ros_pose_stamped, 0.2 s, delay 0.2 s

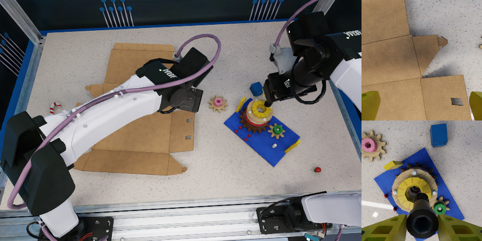R 309 -265 175, 26 3 -97, 18 -98 2, 28. L 345 5 132, 51 -4 -86, -27 -96 -12, 82. Camera -1 6 696, 42 -1 -91, -5 -100 -1
right_pose: {position: {x: 0.3090, y: -0.2654, z: 0.1753}, orientation: {x: -0.987, y: -0.089, z: -0.132, w: 0.004}}
right_gripper: {position: 0.0279}
left_pose: {position: {x: 0.3454, y: 0.0048, z: 0.1319}, orientation: {x: -0.953, y: 0.147, z: -0.262, w: 0.021}}
left_gripper: {position: 0.0824}

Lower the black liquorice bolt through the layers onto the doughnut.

right_pose: {position: {x: 0.3038, y: -0.2579, z: 0.1700}, orientation: {x: -0.986, y: -0.108, z: -0.125, w: 0.011}}
right_gripper: {position: 0.0236}
left_pose: {position: {x: 0.3353, y: 0.1557, z: 0.1221}, orientation: {x: -0.987, y: 0.093, z: -0.119, w: 0.063}}
left_gripper: {position: 0.0829}
